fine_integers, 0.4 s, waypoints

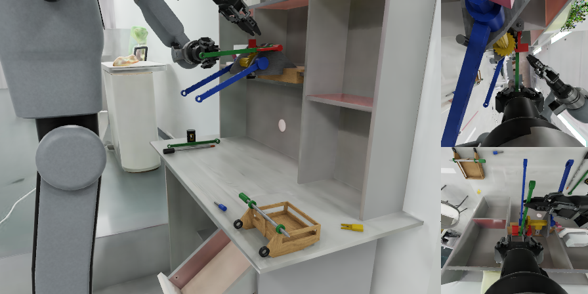R 502 -17 453, 74 -1 -67, 1 100 0, 37. L 404 9 399, -1 -100 1, -8 1 100, 16. Camera 25 -881 410, 38 88 -28, 92 -40 0
50199,-1707,45329,38,23017,-79,3680,40405,872,39909,15602,-732,534,1636

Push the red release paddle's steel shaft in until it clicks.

50242,-1814,45325,56,23014,-99,3653,40484,845,39433,15946,-874,770,3288
